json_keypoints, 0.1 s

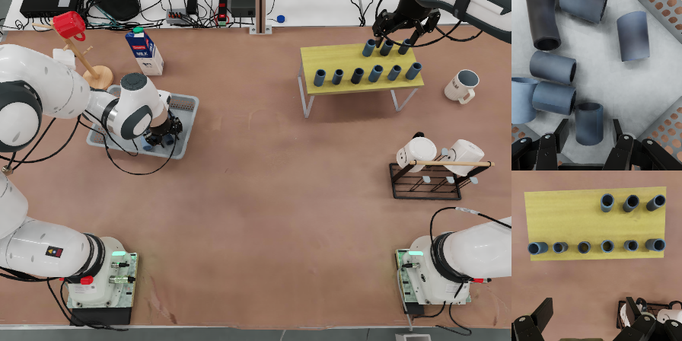R 526 -346 393, 0 0 -100, 7 -100 0, 89. L 430 357 18, 0 0 -100, 52 -85 0, 57. Camera -91 18 1046, 36 1 -93, 0 -100 -1
{"right": {"points": [525.6, -346.4, 512.9, 522.4, -292.0, 393.0, 530.0, -400.4, 392.9]}, "left": {"points": [429.7, 357.0, 138.1, 449.8, 323.9, 18.1, 409.3, 389.9, 18.1]}}

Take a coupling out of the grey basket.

{"right": {"points": [525.7, -346.5, 512.9, 522.4, -292.0, 393.1, 530.0, -400.4, 392.8]}, "left": {"points": [429.9, 357.3, 138.1, 449.0, 325.8, 18.1, 410.6, 388.5, 18.1]}}
